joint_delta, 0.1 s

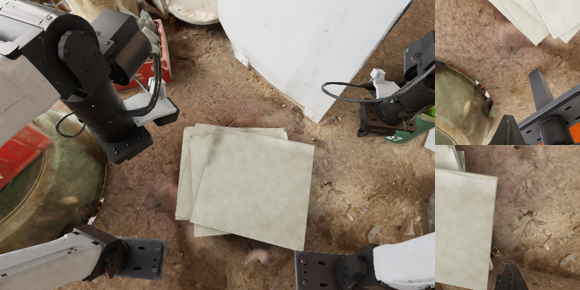R joints -12 104 72 -59 -5 -10, 314 -305 276, 1 9 -100, -4 -99 -9, 0. L joints -19 78 73 -87 -3 27, 196 193 389, -3 7 -100, -71 -70 -3, 0. Camera 53 11 776, 38 6 -92, 7 -100 -3

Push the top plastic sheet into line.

R501618471601497532500 L366543434539465528500
